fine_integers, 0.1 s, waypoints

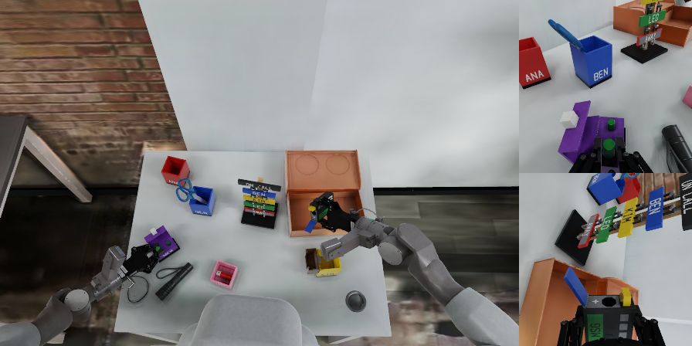R 427 -189 154, 53 65 -54, 60 15 78, 56. L 331 294 51, 66 -67 -34, -71 -70 -1, 17. Camera 15 -21 1214, 45 1 -89, 2 -100 0
42733,-18932,15400,13399,22658,14320,5594,33147,29380,5113,20873,-8788,14678,1704

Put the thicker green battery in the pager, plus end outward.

42795,-18970,15441,13404,22663,14322,1474,33138,29317,5047,20937,-8754,14617,860
